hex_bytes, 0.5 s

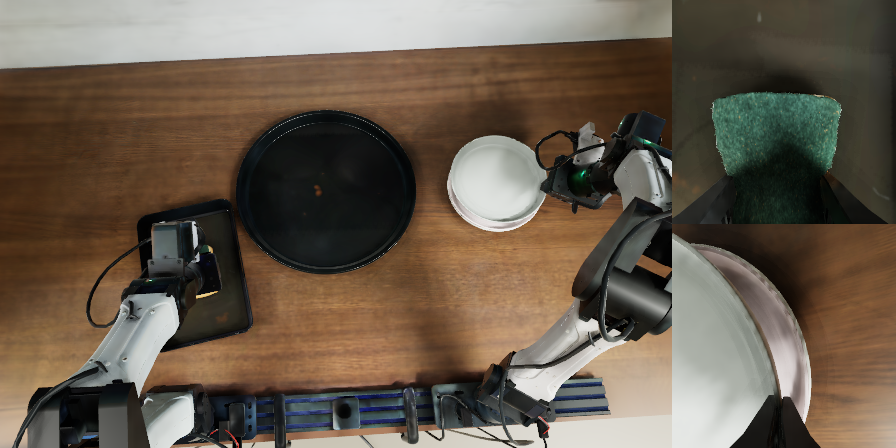R 397 859 404, -23 92 32, 93 30 -22, 3. L -258 893 249, -9 91 41, 97 -1 24, 40. Camera 929, 0 93 36, 100 0 0

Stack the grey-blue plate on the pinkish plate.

8048078217FF7F980EFFF7F27E382B800800800FFF
